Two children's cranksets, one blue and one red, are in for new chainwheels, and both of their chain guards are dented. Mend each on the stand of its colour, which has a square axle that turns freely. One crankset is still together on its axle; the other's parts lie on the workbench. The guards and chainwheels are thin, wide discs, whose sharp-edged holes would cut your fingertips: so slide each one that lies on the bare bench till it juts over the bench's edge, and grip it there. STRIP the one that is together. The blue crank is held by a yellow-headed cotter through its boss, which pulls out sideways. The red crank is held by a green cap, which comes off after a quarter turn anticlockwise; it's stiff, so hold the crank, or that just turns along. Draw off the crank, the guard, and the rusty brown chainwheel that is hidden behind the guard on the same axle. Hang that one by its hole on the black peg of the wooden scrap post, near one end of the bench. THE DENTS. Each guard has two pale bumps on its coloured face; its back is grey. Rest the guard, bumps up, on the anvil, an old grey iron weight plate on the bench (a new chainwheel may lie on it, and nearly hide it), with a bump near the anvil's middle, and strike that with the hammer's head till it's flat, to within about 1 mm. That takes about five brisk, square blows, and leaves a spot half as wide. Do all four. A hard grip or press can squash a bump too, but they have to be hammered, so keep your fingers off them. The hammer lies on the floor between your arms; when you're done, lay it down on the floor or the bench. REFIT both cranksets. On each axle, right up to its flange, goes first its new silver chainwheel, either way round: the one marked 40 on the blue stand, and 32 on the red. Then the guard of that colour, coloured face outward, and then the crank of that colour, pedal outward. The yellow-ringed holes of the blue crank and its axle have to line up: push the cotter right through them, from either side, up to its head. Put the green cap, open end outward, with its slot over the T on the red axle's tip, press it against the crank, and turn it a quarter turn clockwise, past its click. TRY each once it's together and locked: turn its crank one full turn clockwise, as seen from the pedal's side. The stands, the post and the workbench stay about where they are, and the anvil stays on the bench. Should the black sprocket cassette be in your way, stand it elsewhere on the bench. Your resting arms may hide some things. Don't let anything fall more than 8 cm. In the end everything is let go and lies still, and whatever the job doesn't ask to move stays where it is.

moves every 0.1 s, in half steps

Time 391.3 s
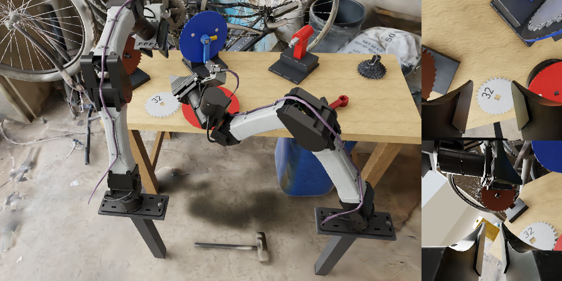C552 R463659436460474588550574545022 L447673476525584548595490469059

L501638450431466535500
L501600461445472532500
L499570470462480527500
L498558474471486521500
L496558475476492517500
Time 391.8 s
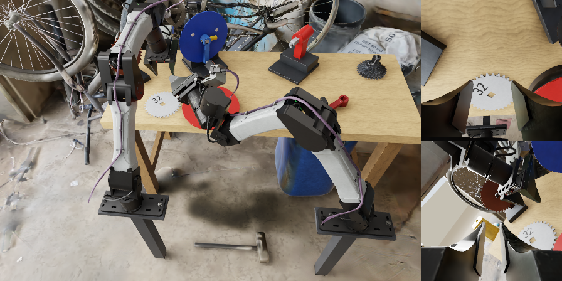C552 R463660436460474588551574545022 L449687474509595529599496484059

L497562480479496512500
L498558482480498511500
L501554481481500509500
L503540490487502508500
L501538491487502508500
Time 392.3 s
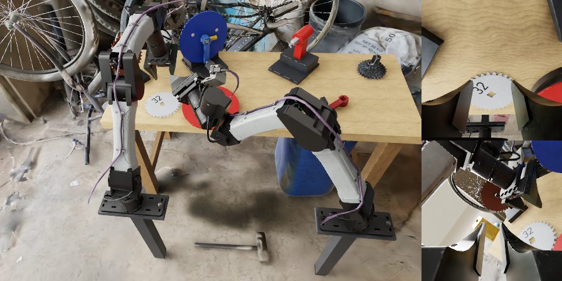C552 R463660436460474588551574545022 L448690472507597525599497487059

L502536494490502507500
L502534494490502507500
L502534494490502507500
L502528494491502506500
L499516494495502504500
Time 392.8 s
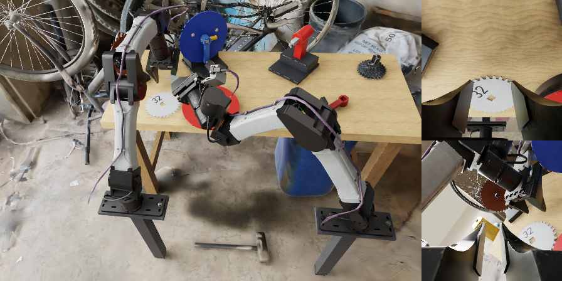C552 R463660436460474588551574545022 L448694471504598521599499486059

L498504496
L498496496
L498494499
L498494499
L500494497
L500494500
L500494500
L500494500
L500494500
L502494501
L500494500
L500494500
L500496500
L500496500
L500496500
L500496500
L498508499
L500520500
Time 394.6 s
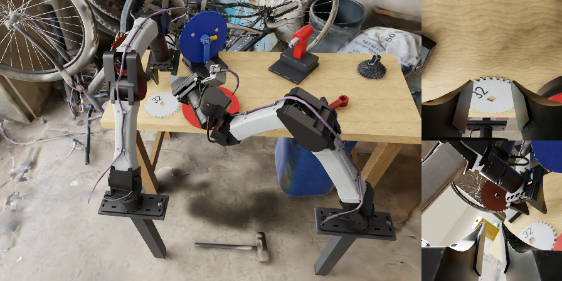C552 R463660436460474588551574544022 L448697470503598519599500486059

L500526500
L501518508
L502510514510500497500
L503506517512500496500
L504500515511500498500
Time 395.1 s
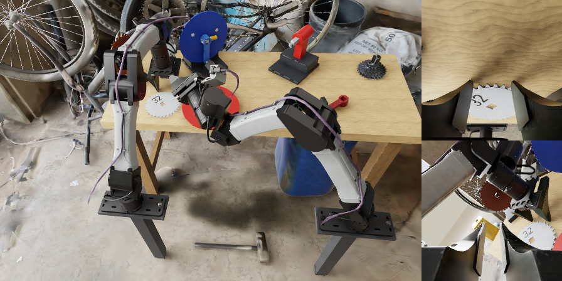C552 R463660436460474588551574544022 L448702469503599517599500486059

L502498514510500497500
L502498514507500497500
L502498514507500497500
L502498514507500497500
L502498514507500500500
L501498513506500499500
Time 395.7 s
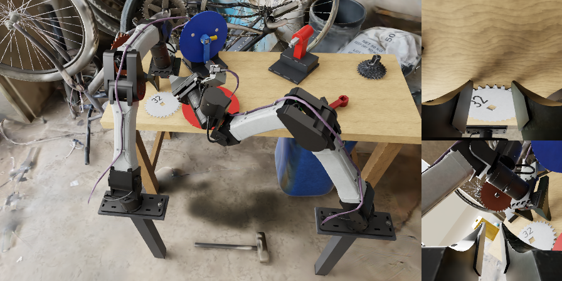C552 R463660436460474588551574544022 L448702469503598519599500486059

L500498510
L501498506
hold
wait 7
L497502490
L497504483
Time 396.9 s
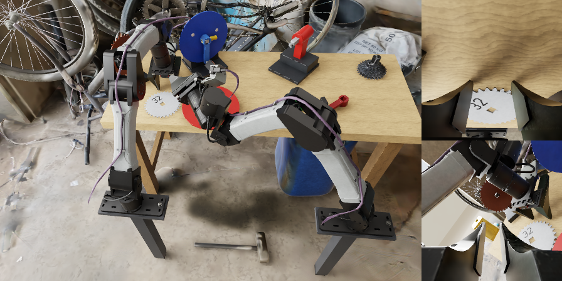C552 R463660436460474588551574544022 L448702470503598521599500486059

L496506475
L496508470
L496508468
L494508459
L495508448
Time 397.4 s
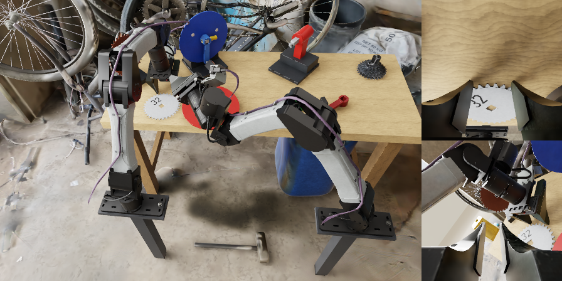C552 R463660436460474588551574544022 L447702465504598522599499486059

L495508445
L496508446
L498508447
L499508450
L500506451
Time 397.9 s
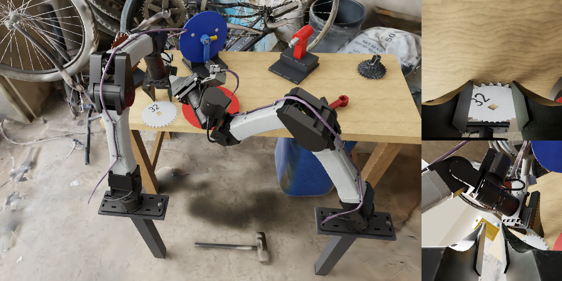C552 R463660436460474588551574544022 L445702455503598521599500486059

L502504462
L505502469
L506500475
L504500473
L505500476
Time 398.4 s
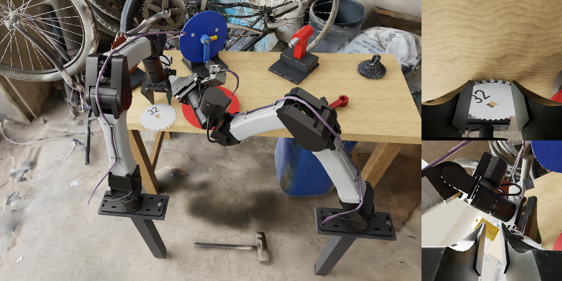C552 R463660436460474588551574544022 L445701451504598521599500485059

L505502482
L505504486
L505504486
L505504486
L505504489
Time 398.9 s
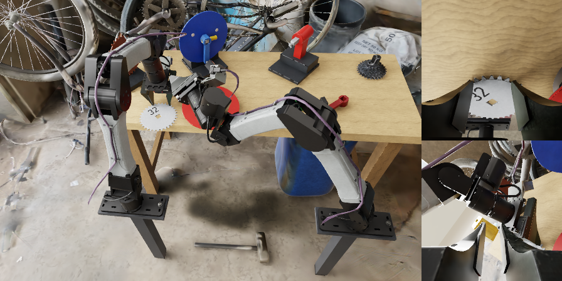C552 R463660436460474588551574544022 L445701450504598521599500485059

L505504493
L502504497
L500504497
L500504497
L501504498
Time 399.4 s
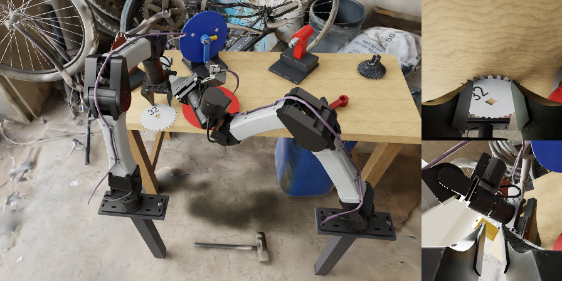C552 R463660436460474588551574544022 L445701449504598521599500485059

L501504498
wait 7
L500504493
L499506487
L498506482
L499508477
L499508477
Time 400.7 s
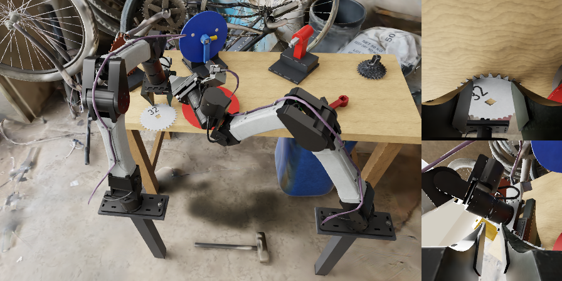C552 R463660436460474588551574544022 L445701449504597524599500486059

L498508479494502501500
L497508483492502501500
L497508483492502501500
L497508483492502501500
L497508483492502501500
L498508486492502501500
L496508485492502501500
L497494493492500501500
L497482500492500501500
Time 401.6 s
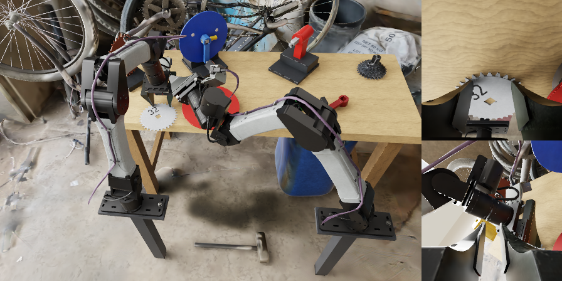C552 R463660436460474588551574544022 L445701448503597524599500486059

L497482508486500502500
L495484524483500503500
L497488535482500502500
L495494531479500502500
L492496526477500501500
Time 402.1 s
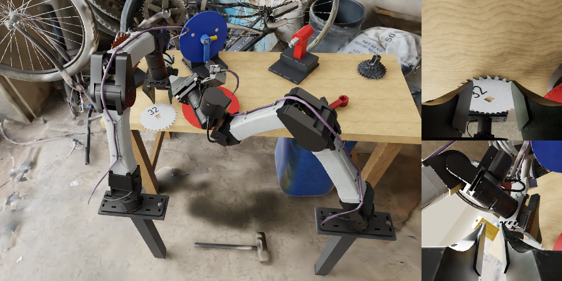C552 R463660436460475588551574544022 L446700451501599512599501486059

L492496521477500501500
L492504514483500500500
L491512509488500499500
L491512496494500498500
L492510494
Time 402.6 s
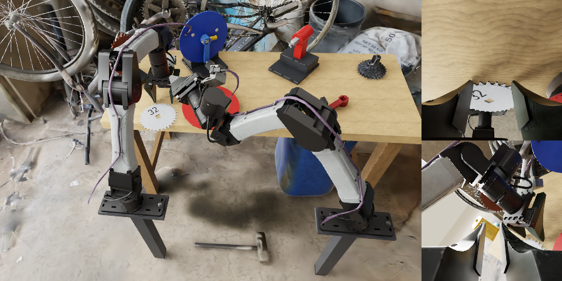C552 R463660436460475588551574544022 L447702453499600504599501486059

L491510491
L491508489
L490506483
L492506477495502497500
L492504477492502497500
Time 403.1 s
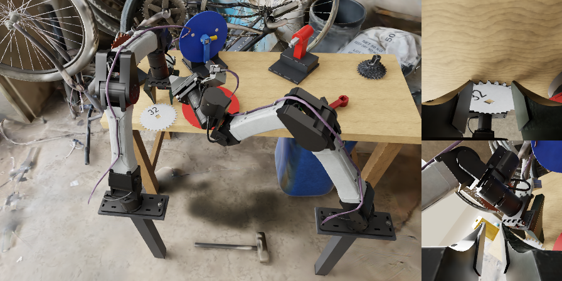C552 R463660436460475588551574544022 L446702452500600508599501486059

L490502476491502499500
L491502479491502499500
L489502480491500499500
L488502482491500499500
L488502482491500499500
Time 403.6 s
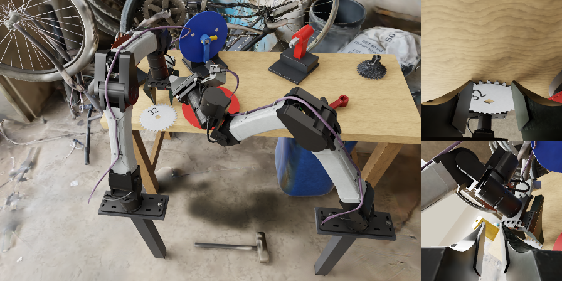C552 R463660436460475588551574544022 L446702451500600508599501486059

L488502482491500499500
L490502483491500499500
L490502483491500499500
L490502483491500499500
L488502479491500499500
L487502476491500499500
L488502472491500499500
L488502472490500500500
L487502476490500500500
L487502481490500500500
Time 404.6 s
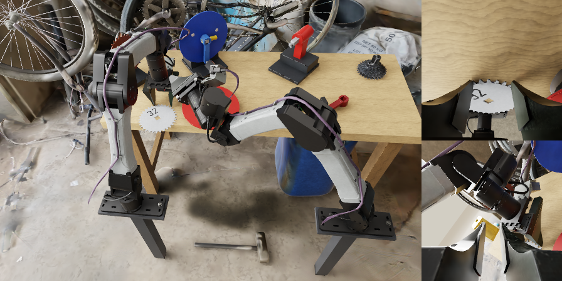C552 R463660436460475588551574544022 L446702450501600508599500486059

L488502482490500500500
L488502482490500500500
L488502482490500500500
L488502482490500500500
L489502480490502500500
L492502480490502500500
L493502483491502499500
L493502483490502500500
R499506494507502490507 L493498495490502500500
R498514489515502479507 L493492507490502500500
R498526479528504464500 L495468511493500500500
R498536469539506452500 L496444527
R494542464549504441500 L496424529515502493500
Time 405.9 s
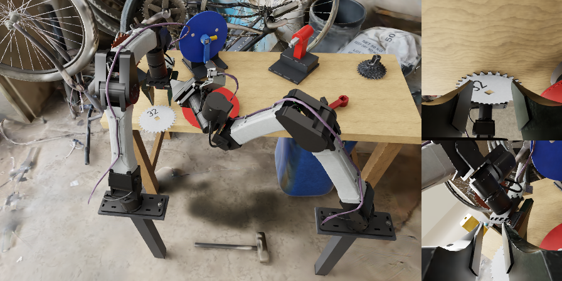C552 R464662433459472587563559549028 L446698448500600501599500486059

R489550460553502432500 L496416529523504489500
R486562461556502427500 L500412524539510483500
R484570460557502423500 L506394526559516476500
R484572457560502422500 L515372530581522469500
R484570457560502422500 L526366546593526465500
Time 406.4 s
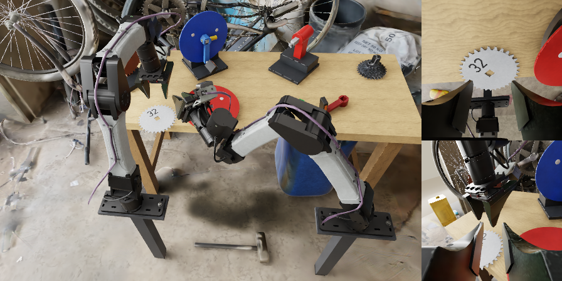C552 R464670426448467579580512558028 L445685443510598516598494479059

R487566456561502423500 L534370563599528464500
R487566456561502423500 L538374574600530466500
R487566456560502425500 L539374577600530466500
R487568456560500425500 L542362576604532463500
R488570458560500425500 L542348576609532464500
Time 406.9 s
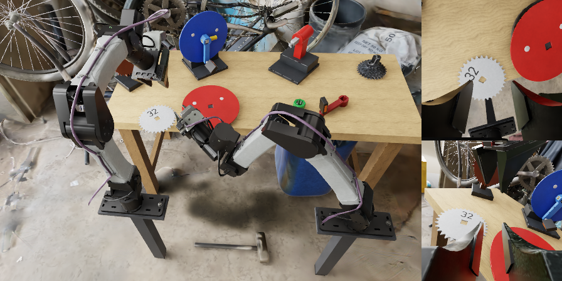C552 R463679418435470569574457552028 L450671442533580550591487461059

R489572460561500423500 L542334572611532464500
R485568465557500423500 L542332569609532467500
R481564467554500420500 L540330565605530469500
R478566475549502417500 L534340559596526475500
R477572484546504415500 L527348551587522478500
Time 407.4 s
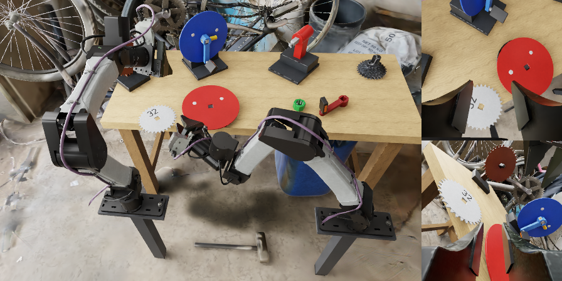C552 R461687413425481564547417530028 L455659445553549570583490445059

R483576500539504420500 L519366545572516485500
R487574515536506428500 L512380538559510490500
R487568522533506440500 L507394532551506494500
R485564528530506450500 L504402530545504495500
R485560531527506458500 L503406527542504496500
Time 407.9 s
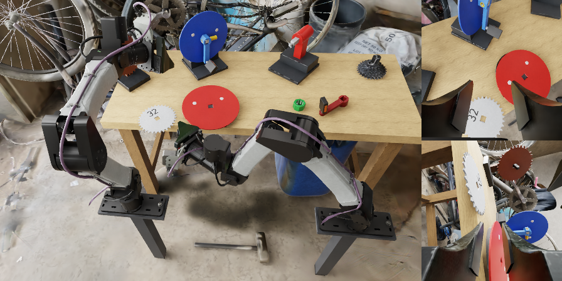C552 R459696414423496564514402511028 L456654447558539572580492440059

R490556532524508463500 L502408526542502496500
R487546532520508472500 L500412524540502496500
R482536532515506479500 L501422523537502497500
R475530529510504485500 L501436523528500498500
R473528525505504489500 L501452520523500499500
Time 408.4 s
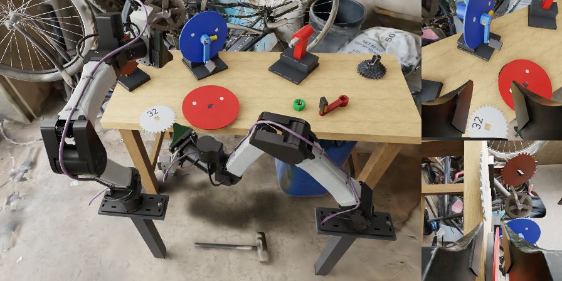C552 R455700416424499565502400501028 L456647448559529575579498439059

R482528522504504491500 L500464514517500500500
R492532519503504492500 L500480510510500500500
R500534514501504491500 L499490504
R500534514500504493500 L499496504
R500530514502504494500
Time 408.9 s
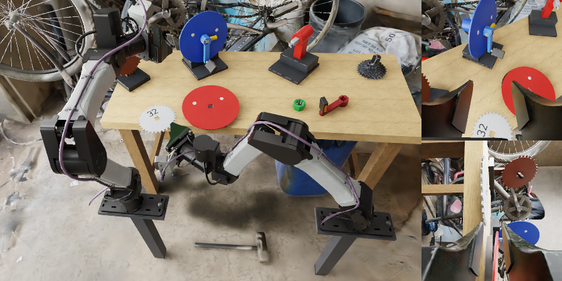C552 R453700417424500565500400500028 L457643450559524577579502439059

R500528514501504496500 L499506502
R502524514 L500508500
R505514511 L500508500
R505500511 L500506500
R503496507 L500508500
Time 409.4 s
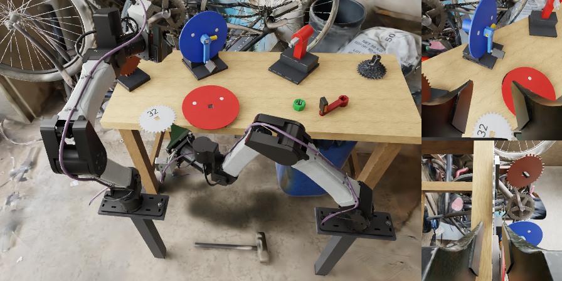C552 R453704419425502566498400500028 L457643450559523577579502439059

R500496503 L500508500
L500506500
L500506500
L500506500
L500506500
L500506500
L500506500
L500506500
L500506500
L500506500
L500506500
L500504500
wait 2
R490510503500500497500
R481522506497502493500
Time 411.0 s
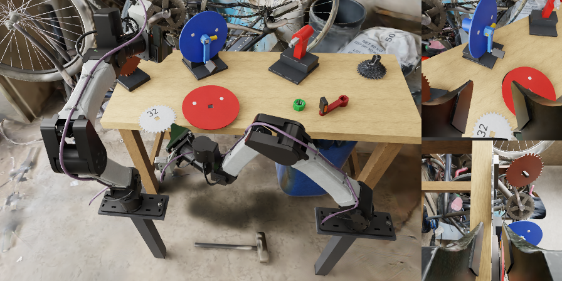C552 R452703419425501566498400500028 L457643450559524577579502439059

R474522506497502493500
R470522504496502492500
R470518501496500492500
R469516502497500493500
R470504501498500496500
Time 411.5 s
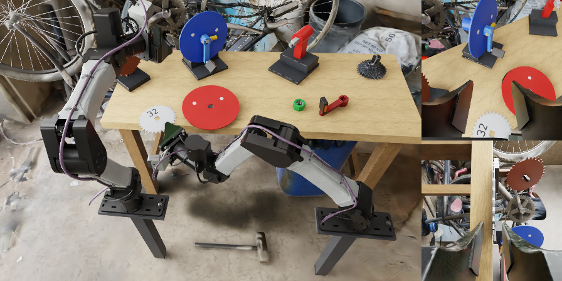C552 R447704421425501567499400499028 L457644450559524577579502439059

R470494501500500500500
R480494501
R488498499
R497508498
R500512497
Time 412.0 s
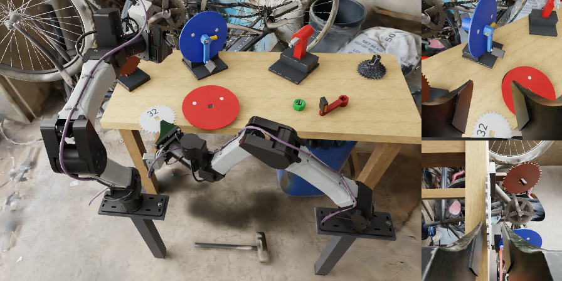C552 R444702422425499566501400499028 L457644450559524577579502439059

R500510497
R500510497
R498510499
R498506499
R500504497
hold
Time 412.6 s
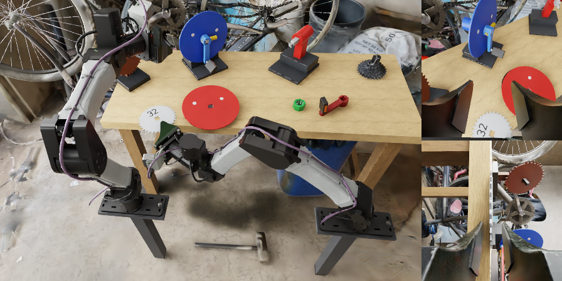C552 R444703422426501567499400499028 L457644450559524577579502439059

hold
hold
R500502497501498498472
R500502497501498498472
R498500499500498500487
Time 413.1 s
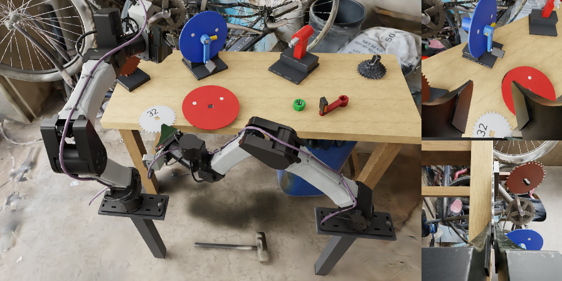C552 R444703422426501567498400499003 L457644450559524577579502439059

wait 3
R503478502
R507458505
R515432513
R523408519
R527392521
R526378526503500507498
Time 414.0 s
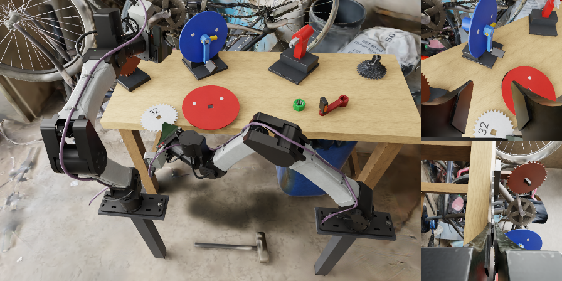C552 R446701423426506567493400501003 L457644450559524577579502439059

R520386524505500511498
R512400514506498512498
R506418502505496511498
R503426500505494511498
R504422501505494513498
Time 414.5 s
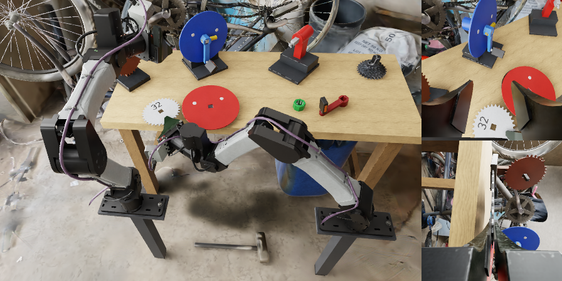C552 R448698425427508568491400502003 L457644450559524577579502439059

R504418501507496515498
R504418501507496515498
R503430502505498513498
R503456502503498510498
R502486501
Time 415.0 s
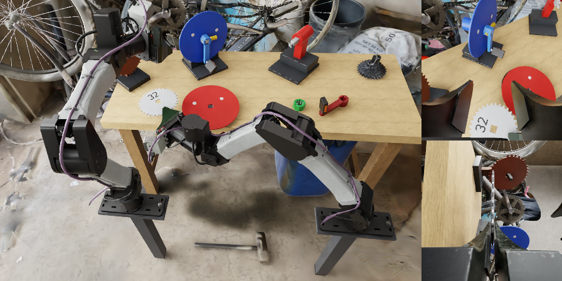C552 R448686425425502567498400500003 L457644450559524577579502439059

R500508500
R500512500
R500510500
R498508499
R498508499
R500508500
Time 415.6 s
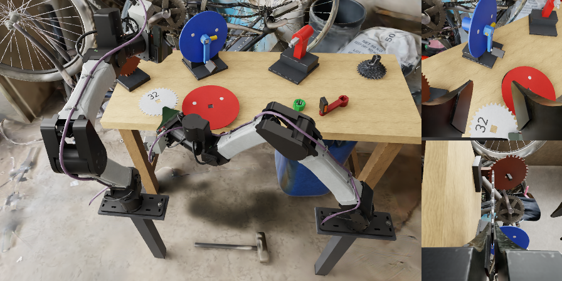C552 R448686425425501566498400499003 L457644450559524577579502439059

R500508500
R500510500
R499510502
R497512500
R498510499
R499510502
R499510502
R499510502
R500510500
R512486504493502503498
R527460507488504506498
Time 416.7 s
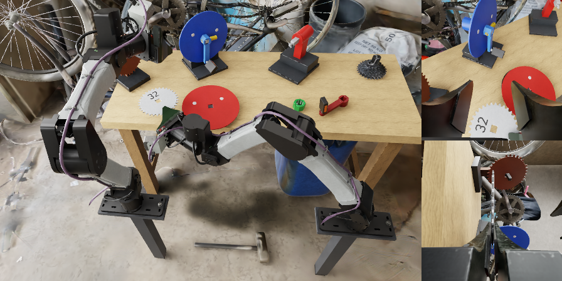C552 R448687425425501566499400501003 L457644450559524577579502439059

R555440519484502513498
R582410533479502519498
R614386554480502535498
R634378567480500545498
R648400568481496551498
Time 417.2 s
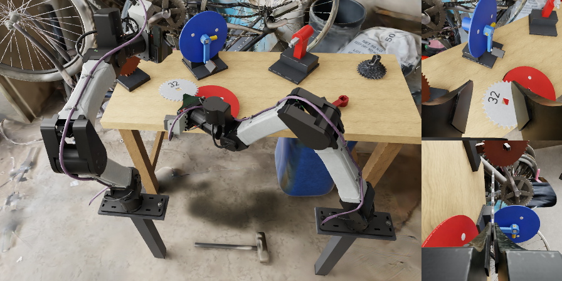C552 R468680436428503570510402515003 L457644450559524577579502439059

R650420562481492555498
R647430548480490559498 L527508504506504499500
R647424535482488563498 L555514509511510498500
R644418528479484568498 L594528520522514496500
R645414527476482571498 L621534529529518494500
